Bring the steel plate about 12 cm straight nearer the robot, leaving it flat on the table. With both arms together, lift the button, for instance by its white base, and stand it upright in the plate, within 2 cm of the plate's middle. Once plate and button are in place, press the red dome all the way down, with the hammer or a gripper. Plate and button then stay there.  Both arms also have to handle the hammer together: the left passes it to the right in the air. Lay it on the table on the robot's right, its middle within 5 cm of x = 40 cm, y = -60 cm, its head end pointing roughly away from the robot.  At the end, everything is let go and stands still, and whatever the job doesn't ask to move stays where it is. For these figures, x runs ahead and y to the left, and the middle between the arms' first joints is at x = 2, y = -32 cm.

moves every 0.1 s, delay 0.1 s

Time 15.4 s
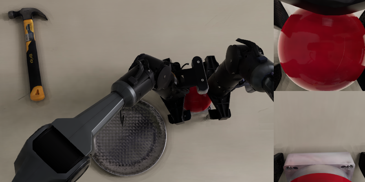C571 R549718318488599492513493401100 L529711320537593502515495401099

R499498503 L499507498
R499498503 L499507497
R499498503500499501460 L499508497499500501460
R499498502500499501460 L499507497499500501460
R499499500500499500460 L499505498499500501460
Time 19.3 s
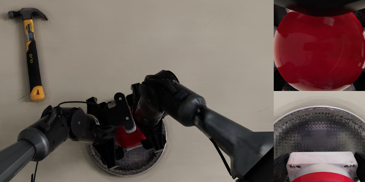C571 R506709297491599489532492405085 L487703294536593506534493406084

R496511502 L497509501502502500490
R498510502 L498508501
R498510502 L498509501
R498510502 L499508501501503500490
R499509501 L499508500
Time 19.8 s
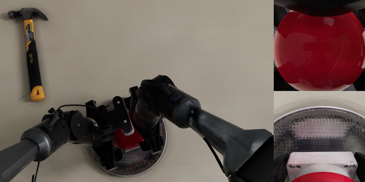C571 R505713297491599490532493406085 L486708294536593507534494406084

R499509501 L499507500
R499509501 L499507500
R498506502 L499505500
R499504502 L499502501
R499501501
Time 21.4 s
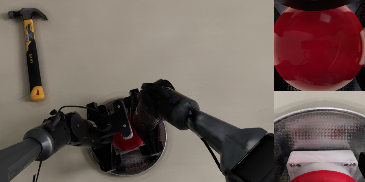C571 R504717297490599490530494405099 L485711294536593507529496404098

R502499501 L502492502500496498500
R501499501 L502492502500496498500
L502494501499496498500
R502494502501499500500 L498491500500497498500
R504490502502500501500 L495488498501497498500
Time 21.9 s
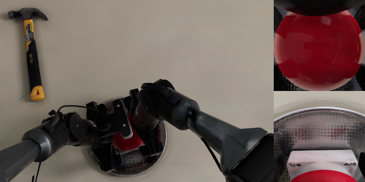C571 R504717297489599490530494405099 L486710294537592509531497405099

R506483502503501502500 L490481496503497497500
R509480502503501502500 L485476496504496497500
R510472503504502496500 L476467495503497498500
R511465504505502490500 L469461494501497499500
R509460502505501486460 L461463502499492499463
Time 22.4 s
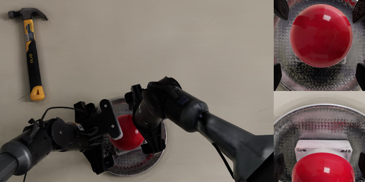C571 R506708298488599495529499404099 L480699293540590516535501406099

R506457501506499485460 L456468510498487500463
R499467498506493489460 L461482521498481500477
R493478496506488493460 L467492529499478499495
R494489497504491496460 L481496524500485499500
R489494497503487498466 L482496529501484499500
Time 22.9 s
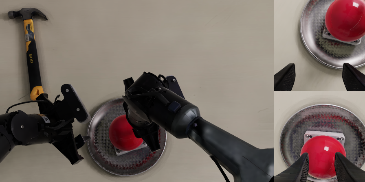C571 R505695297502600503536502407026 L465690297537590522554498416062

R485494497504484500482 L479498534501481500500
R489496499503487500500 L483499529501485500500
R489497499503487500500 L482499531501483500500
R487497499503487501500 L479499535501481499500
R489498500503490500500 L483499529501485499500
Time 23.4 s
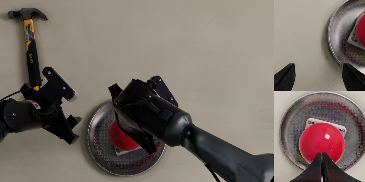C571 R500693296500600506552505415000 L458690306532590530572497430062

R494500502502494500500 L481499531502483499500
R497501503501497500500 L478499534501481500500
R499502503 L482499528501485500500
R499502503 L480499531502483500500
R499502503 L478499535502481500500
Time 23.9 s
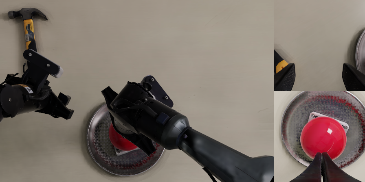C571 R498692295499600507558506419000 L450690316525590536586497450062

R499502503 L483499529502484499500
R500502502 L480498531502483500500
R501501502 L478498535502481500500
L482498529502485500500
L479498530502483500500
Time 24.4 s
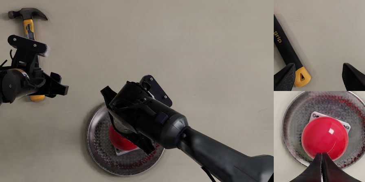C571 R497692295499600508559507419000 L443690327515590542596497472062

L477499534502481500500
L482499528502485500500
L479499528501484500500
L477500531501481500500
L481499525501485500500
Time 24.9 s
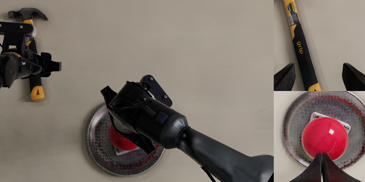C571 R498692296499600508559507419000 L436690337505589546600497495062

L481504524501485500500
L482509523500487501500
L482510523501486500500
L487507516501491501500
L491509510501495501500
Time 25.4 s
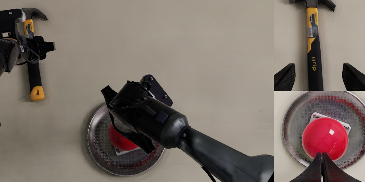C571 R498692296499600508559507419000 L430693345496588547599497516062

L495511507
L496512506
L497511506
L497510505501499500500
L497511504
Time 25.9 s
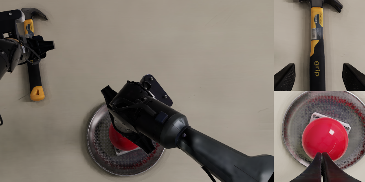C571 R498692296499600508559507419000 L429697347494588547598497519062

L497511503
L496512503
L496509503
L497506503
L497504502
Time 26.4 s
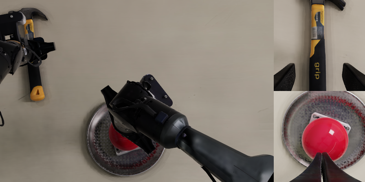C571 R498692296499600508559507419000 L429700347494588546598497520062

L498503502
L498503502
L497503502
L498502501
L498501501
hold
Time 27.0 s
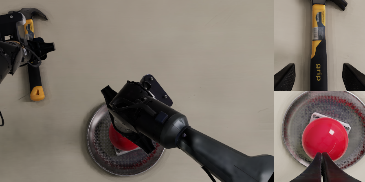C571 R498692296499600508559507419000 L428701347493588547598497520062

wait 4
R499507499499500499500 L501509501
R497513499499500497500 L501519502502500501500
R498518499498500496500 L501525501
R498521498497500496500 L502526500
R501522495496500496500 L502524500
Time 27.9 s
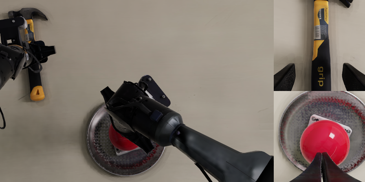C571 R498697296502600506559504419000 L427707348492587548598498520062

R503523493495500495500 L502521500
R505523490495500495500 L503514500
R507527488494500494500 L503507499
R509529486493500493500 L503502499
R509526486494500494500 L503500499
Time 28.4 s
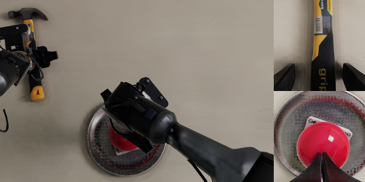C571 R498700296505600504559500419000 L427713348492587548598498520062

R510527486494500493500 L503500499
R512530485493500492500 L503500499
R513532483492501492500 L502500499
R514534483492501491500
R515536481491501491500
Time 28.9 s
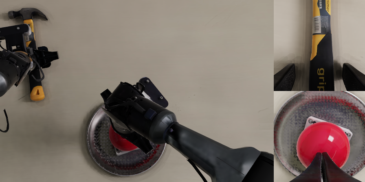C571 R498700296505600504559500419000 L428713348492587548598498520062

R516538480491501490500
R516537481491500490500
R515536481491500491500 L500500500500499500460
R515536482491500491500 L500500500500499500460
R515536481491501491500 L500500500500500500460
R515536481491501491500 L499500500500500500471
R515536481491500491500 L499500500500500500471
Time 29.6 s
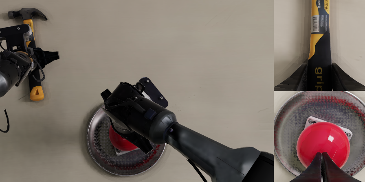C571 R498700296505600504559500419000 L428713348492587548598497521030

R515536481491500491500 L499500500500500500471
R515536481491501491500
R515536481491501491500
R515536481491501491500
R515536481491501491500
R515536481491500491500
R515536481491500491500
R515536481491501491500
R515536481491500491500
R509523487494500494500 L504484498500502501490
R503510492498500498500 L507469497500503502490
R499492496501500501500 L512450495500504503490
R495474499504500505500 L518433496502505503490
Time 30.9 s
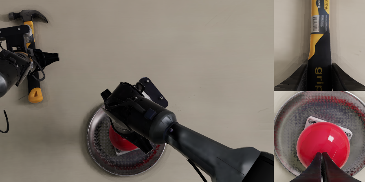C571 R498700296505600504559501419000 L428711345491589545598500519030

R501460507506498506540 L530425497505509503490
R506451516509496507540 L539424498507512504490
R512456526510493506540 L543439496508514505490
R517465533510492504530 L544454494507514505490
R518474534509491503516 L542464493507513505490
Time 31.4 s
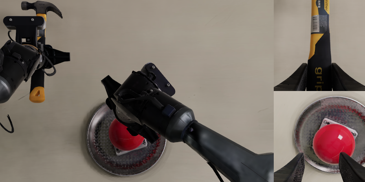C571 R499687303496599513562513423051 L441691340492589545600507504030

R518478534508491503505 L540472491507513506490
R517477535509491504500 L540476490507513506490
R514476535509491505500 L539478490508513505490
R513475535509491506500 L540478490508513505490
R512474535509491506500 L541478490509513505490
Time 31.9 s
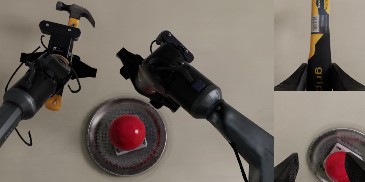C571 R508680318492597523571522433061 L457687334492587548597518483030

R512475534509491506500 L541478491509512504490
R510478530508492506500 L541478491509513504490
R508481526507493506500 L541478490509513503490
R506485522505494505500 L540478490508512503490
R501490514503496504500 L540478490508512503490
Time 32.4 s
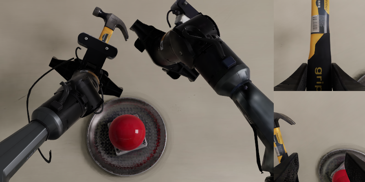C571 R513672332483594531576533444061 L473686327495584554589528465030

R498495506502498503500 L537478491508511502490
R496498501 L533478494509509501490
R496499500 L529478497508507500490
R496499499 L521480501507504499490
R496499499 L518480502506503499490
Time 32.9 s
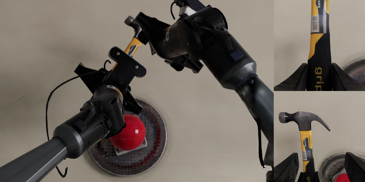C571 R514670335480593533577535446061 L485684321499581558580535452030

R497499499 L516481503506503498490
R498500499 L515482504506503498490
L515482504506503498490
L516482504506502498490
L516482503506502497490
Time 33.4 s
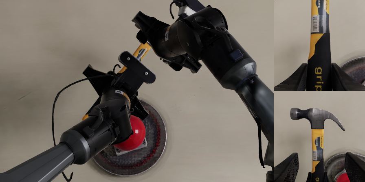C571 R513670335479592533576536446061 L489684320500580560577538448030

L515481504506502497490
L513481505505501497490
L510482506505500497490
L508482507505500497490
L507483507505500497490
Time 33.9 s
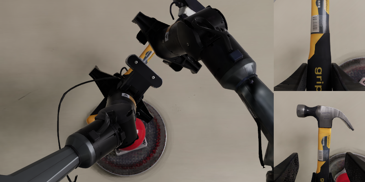C571 R513670335479592533576536446061 L492684319501580561575540447030

L506483507505499496490
L506483506504499496490
L505485505503499497490
L504488504503500498490
L502492502
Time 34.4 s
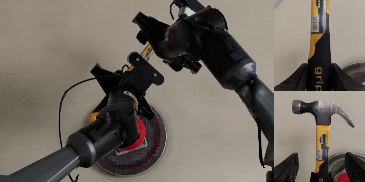C571 R513670335479592532576536446061 L493681320502578563575540448030

L500495500
L500497500
hold
hold
hold
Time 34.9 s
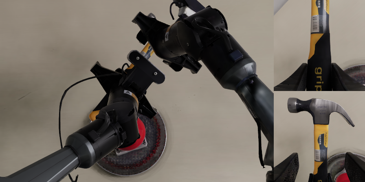C571 R513670335479592532576536446061 L494680320503577564576540448030

R494511500498500501500
R489520501497500502500
R489521501497500502500
R490525502497500501500
R491524502
R491522503
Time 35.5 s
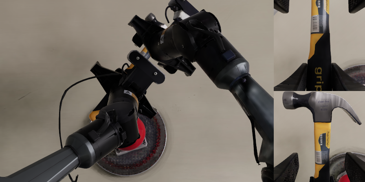C571 R510675335477592531575537445061 L494680320503577564576540448030

R493518502
R495516502
R496514502
R496514503
R496515502
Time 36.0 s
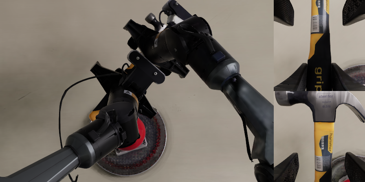C571 R508680336477592531575537446061 L494680320503577564576540448030

R497515502
R497514502
R498511501
R499509501
R499507500
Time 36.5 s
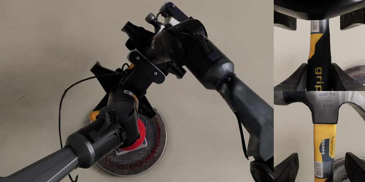C571 R507683336477592531576537446061 L494680320503577564576540448030

R499507500
R500507500498502500460
R500507500498502500460
R500505500498501500460
R500503500499501500473
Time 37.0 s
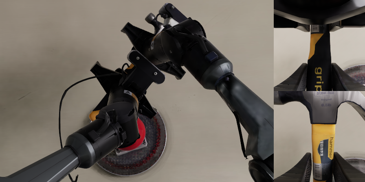C571 R507684336477593530576536446026 L494680320503577564576540448030

R500502500499500500476
R500502500499500500476
R500501500499500500476
R499501500
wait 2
L502500499
